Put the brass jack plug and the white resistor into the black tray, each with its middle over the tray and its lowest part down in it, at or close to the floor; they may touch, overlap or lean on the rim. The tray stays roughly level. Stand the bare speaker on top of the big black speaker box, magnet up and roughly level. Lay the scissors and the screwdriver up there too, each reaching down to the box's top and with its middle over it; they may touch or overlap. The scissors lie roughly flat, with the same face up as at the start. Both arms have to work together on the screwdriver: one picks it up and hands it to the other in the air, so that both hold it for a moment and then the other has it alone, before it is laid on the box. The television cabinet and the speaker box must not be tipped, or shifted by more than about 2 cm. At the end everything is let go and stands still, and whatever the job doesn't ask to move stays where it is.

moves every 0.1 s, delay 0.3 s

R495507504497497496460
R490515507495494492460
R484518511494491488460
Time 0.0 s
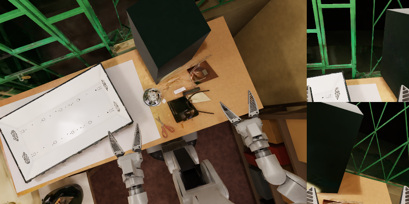C585 R593708273475535590588468536119e670659135 L467707238474534591596501527119e475658077

R482520513493489487461
R480518515493488486469
R481518517493488486492
R483516520494488486500
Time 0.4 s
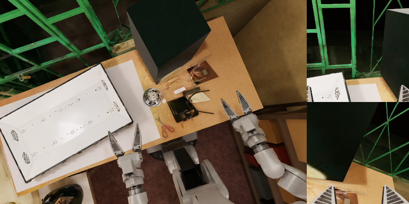C585 R590716275473546584580462546056e672667146 L467707238474534591596501527119e475658077

R483516521494488487500
R485514522495488488500e503486582
R487512524496488488500e503472578
R487514521495488489500
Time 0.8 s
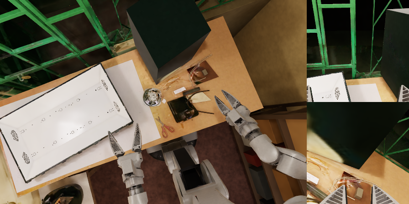C585 R582727278469563572563457565035e673676173 L467707238474534591596501527119e475658077

R487510524496489490500
R487508526496489491500
R485504530497489492500e476513545
R483503533496488492500e472519541
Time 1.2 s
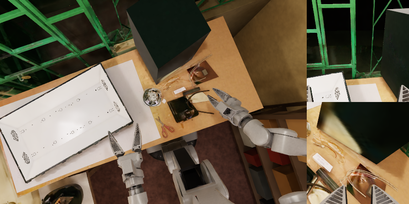C585 R576738281469575558544458579035e673670201 L467707238474534591596501527119e475658077

R479504530495488494500
R480502530496489496500
R482506525495489497500
R481508523493488499500
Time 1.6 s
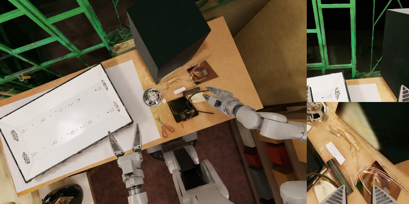C585 R571747286470585544526463589035e666671217 L467707238474534591596501527119e475658077

R480508522493488500500
R481509521493488499500
R481513517492487499500
R480514516492487500500
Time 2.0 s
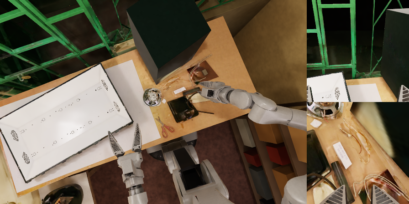C585 R566754292468591528508473596035e659671227 L467707238474534591596501527119e475658077

R481516514491487500500
R482518510491487499500
R483519508491487499500
R487510506495492500500
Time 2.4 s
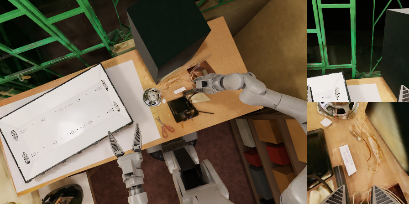C585 R560762296467594510490486599035e650672236 L467707238474534591596501527119e475658077

R489509504496493500500
R492513500495491499500
R491514501494491499500
R492507502497495500500
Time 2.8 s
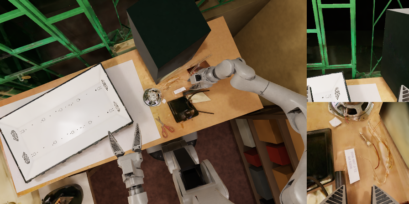C585 R555769298468595495476497597035e639674242 L467707238474534591596501527119e475658077

R494505501498496500500
R497507499497496499500
R496507499497496499500e485495508
R496505500498496500500e488493508
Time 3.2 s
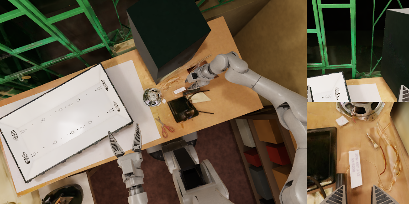C585 R553774298470594486468504595035e630675246 L467707238474534591596501527119e475658077

R494500505500497501500
R495501504499497501500
R497503500498497500500
R497503499498497500500
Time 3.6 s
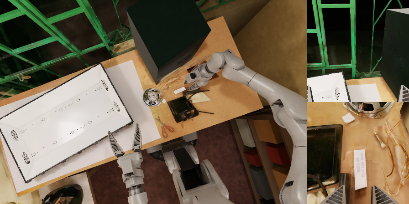C585 R552777297472594480463508593035e625674248 L467707238474534591596501527119e475658077

R497502499e492494505
Re497493504
R497496506
R498497504
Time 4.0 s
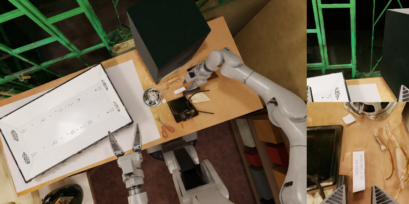C585 R552779296473593477460511591035e621675249 L467707238474534591596501527119e475658077

R498499502
hold
hold
hold
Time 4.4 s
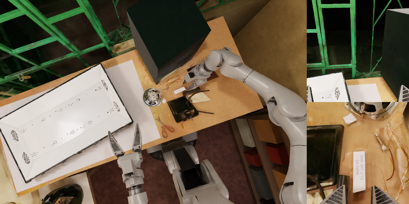C585 R551779297472593477459510591035e621673249 L467707238474534591596501527119e475658077

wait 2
R495503497501500498500
R489505494501500496500
R484508492502499495500
R481509492503499494500
R480510491503499494500
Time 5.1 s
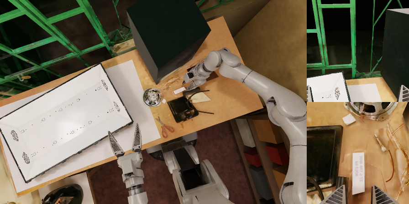C585 R550780296474594477460510591035e620674250 L467707238474534591596501527119e475658077

R480510491503500494500
R484511492502500496500e481498502
R487512493501499497500e483499501
R491508499
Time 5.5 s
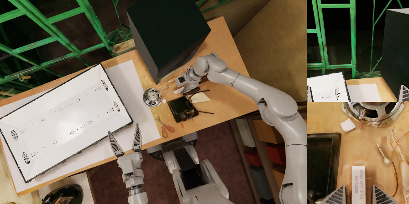C585 R543783293481596481460511591035e613674250 L467707238474534591596501527119e475658077

R494508498
R499508498
R501507497
R501505498500500499495
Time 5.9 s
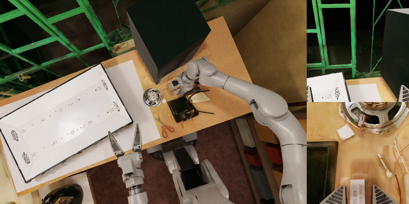C585 R538787291484597482460510591035e607675250 L467707238474534591596501527119e475658077

R502503498500500499495
R502503498500500499495
R503503499500500499495
R503503499500500499495
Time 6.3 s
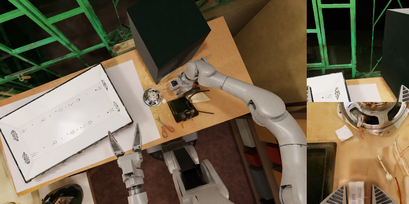C585 R537788291484597482460510591032e606675250 L467707238474534591596501527119e475658077

R502502499500500500495
R501501499500500500495
R501500499500500500495
R500500500500500500495
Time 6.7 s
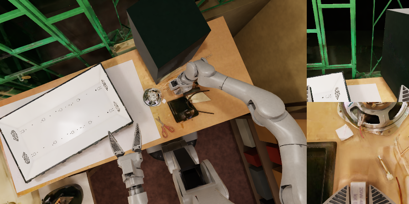C585 R538789291485597482460511591024e606675250 L467707238474534591596501527119e475658077

R500500500500500500495
R500500500500500500495
R500484499500500500508
R500467498
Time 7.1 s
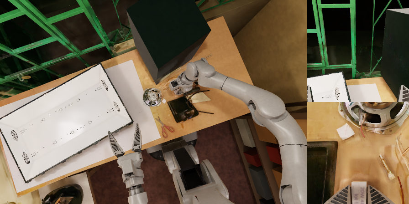C585 R538789290485597482460511591021e607675250 L467707238474534591596501527119e475658077

R500467490502497501500
R498476480503494502500
R499488474503493502500
R501495475503493502500e521491502
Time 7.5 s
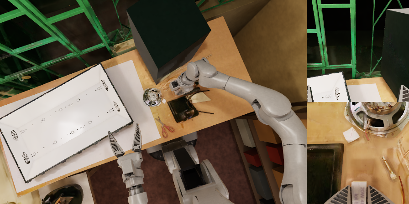C585 R538783288486597482459510590021e611673251 L467707238474534591596501527119e475658077

R501498475503493502500e518493500
R498495476503494502500
R499498477503494501500
R500500478503494501500
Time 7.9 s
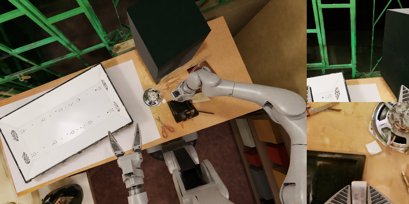C585 R538779277484598484450506586021e620669252 L467707238474534591596501527119e475658077

R500500487502497501500
R500504491501498501500
R501509492501498501500
R501507492
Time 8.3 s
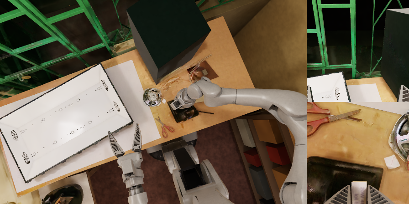C585 R537779268484598487443502582021e624669251 L467707238474534591596501527119e475658077

R500507495
R499509498
R500510497
R500506498
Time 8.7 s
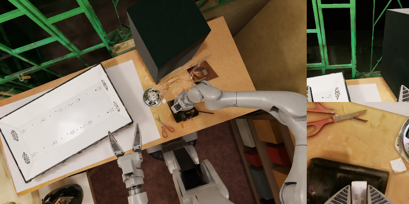C585 R537781266483598488441500581021e626670250 L467707238474534591596501527119e475658077

R500505498
R499505499
R499506499
R499506499
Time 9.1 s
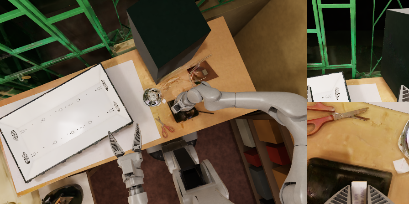C585 R537784266483598488441500581021e625671250 L467707238474534591596501527119e475658077

R500505499
R500504499
R500504499
R499503499
